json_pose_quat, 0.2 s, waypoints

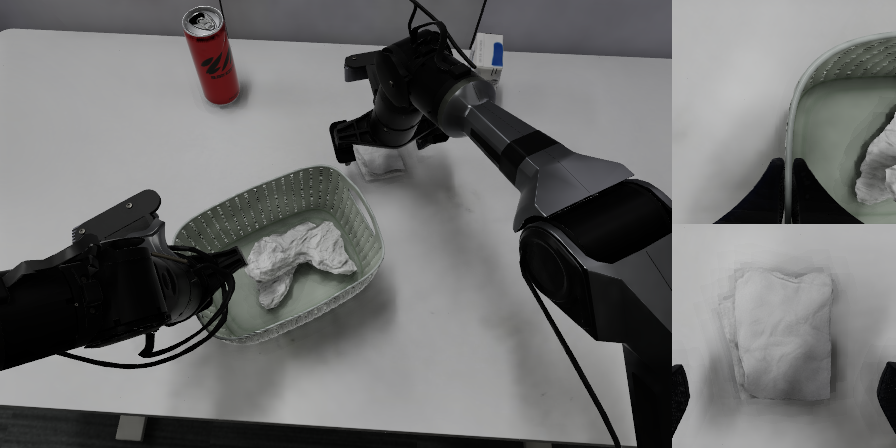R 464 -45 48, 22 8 -97, 32 -95 0, 99. L 212 158 123, 34 5 -94, 51 -85 14, 3. Camera 24 -12 678, 45 3 -89, 8 -100 0
{"right": {"position": [0.464, -0.045, 0.048], "rotation": [0.020, -0.980, -0.159, -0.117], "gripper": 0.099}, "left": {"position": [0.212, 0.158, 0.123], "rotation": [0.022, 0.946, 0.274, 0.174], "gripper": 0.003}}

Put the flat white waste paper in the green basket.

{"right": {"position": [0.462, -0.045, 0.007], "rotation": [0.017, -0.981, -0.159, -0.109], "gripper": 0.100}, "left": {"position": [0.212, 0.158, 0.122], "rotation": [0.021, 0.946, 0.277, 0.170], "gripper": 0.000}}
